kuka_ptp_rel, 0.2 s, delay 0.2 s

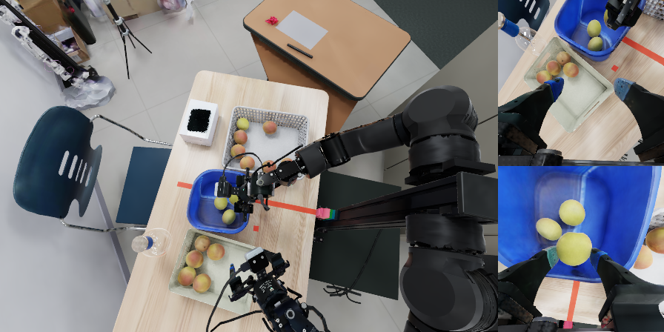R joints 40 -5 -44 52 26 -29 -63, 376 17 92, 35 7 -93, 14 -99 -2, 46. L joints -28 -74 51 104 -48 -18 24, 309 191 187, 53 -41 -75, -77 -60 -22, 77. Camera 314 132 850, 6 -29 -95, -98 -20 0

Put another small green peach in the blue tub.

R: PTP_REL {A1 0.85, A2 -0.31, A3 -1.08, A4 -2.65, A5 2.25, A6 0.30, A7 2.24}
R: GRIP(17.9)
L: GRIP(78.3)
